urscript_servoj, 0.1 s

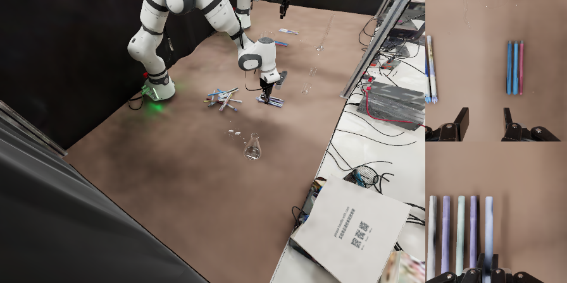R joints 19 35 2 -112 -10 156 24, 614 -295 38, 15 0 -99, 7 -100 1, 10. L joints -3 -20 -9 -158 -3 138 -10, 370 458 181, 0 0 -100, 2 -100 0, 43. Camera 886 -1148 840, -38 45 -81, 82 56 -8
servoj([0.3297, 0.6151, 0.0321, -1.9481, -0.1813, 2.7233, 0.4270]) # right
rq_move(227) # right
servoj([-0.0599, -0.3501, -0.1542, -2.7589, -0.0607, 2.4148, -0.1691]) # left
rq_move(130) # left

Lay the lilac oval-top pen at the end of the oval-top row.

servoj([0.3313, 0.6482, 0.0315, -1.9275, -0.1845, 2.7539, 0.4257]) # right
rq_move(188) # right
rq_move(129) # left
